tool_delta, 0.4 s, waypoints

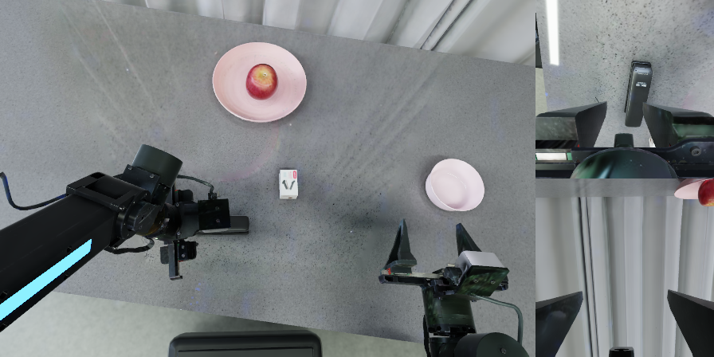R 277 484 94, 7 14 99, -100 -3 7, 85. L -101 618 112, 30 95 3, -13 1 99, 44. Camera 715, 6 94 33, 100 -6 0

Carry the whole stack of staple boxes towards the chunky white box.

R500500500 L570473443490475478499
